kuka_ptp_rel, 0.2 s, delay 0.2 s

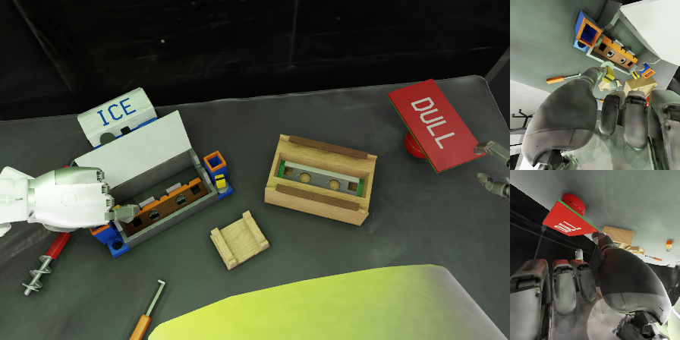R joints -23 -73 90 89 -123 -41 17, 428 -414 137, 64 22 -74, -73 -14 -67, 37, tips -49 -71 200, -47 -117 200, -25 -78 96, -5 -80 91, 14 -87 81. L joints 121 -43 -74 82 -116 -58 29, 445 237 127, 28 -23 -93, 15 -95 28, 15, tips -43 82 193, -44 107 194, -26 76 99, -5 79 94, 13 84 83. Camera 167 43 784, 44 -7 -90, -16 -99 0

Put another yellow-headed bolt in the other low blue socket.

R: GRIP(38.2)
L: PTP_REL {A1 -0.02, A2 -0.02, A3 0.08, A4 0.02, A5 -0.14, A6 0.01, A7 -0.04}
L: GRIP(0.0)
